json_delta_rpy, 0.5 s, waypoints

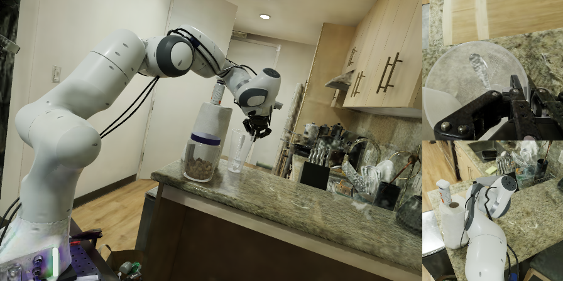R 831 45 172, 48 33 -81, 37 -92 -15, 9. Camera -215 -656 352, 73 66 -19, 69 -69 23

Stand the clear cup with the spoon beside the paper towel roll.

{"arm": {"position": {"x": 0.6, "y": -0.1, "z": -0.2}, "rotation": {"roll": 0.0, "pitch": -0.1, "yaw": 0.0}, "grip": 0.41}}
